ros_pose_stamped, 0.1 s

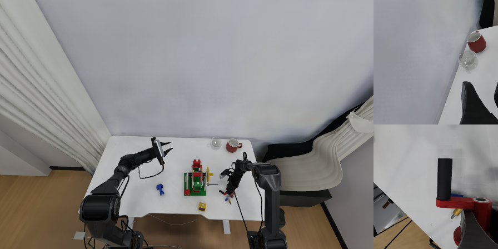R 281 -237 53, -40 18 -90, 60 -70 -40, 19. L 406 143 382, 58 -77 -27, -75 -38 -54, 24. Camera -63 62 1103, 66 -1 -75, 1 -100 2
right_pose: {position: {x: 0.2813, y: -0.2368, z: 0.0530}, orientation: {x: -0.908, y: -0.356, z: 0.156, w: 0.158}}
right_gripper: {position: 0.0188}
left_pose: {position: {x: 0.4059, y: 0.1432, z: 0.3817}, orientation: {x: 0.578, y: -0.548, z: 0.597, w: 0.099}}
left_gripper: {position: 0.0241}

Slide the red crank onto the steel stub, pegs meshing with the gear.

right_pose: {position: {x: 0.2786, y: -0.2388, z: 0.0607}, orientation: {x: -0.908, y: -0.355, z: 0.160, w: 0.156}}
right_gripper: {position: 0.0000}
left_pose: {position: {x: 0.4059, y: 0.1431, z: 0.3816}, orientation: {x: 0.577, y: -0.548, z: 0.597, w: 0.099}}
left_gripper: {position: 0.0246}
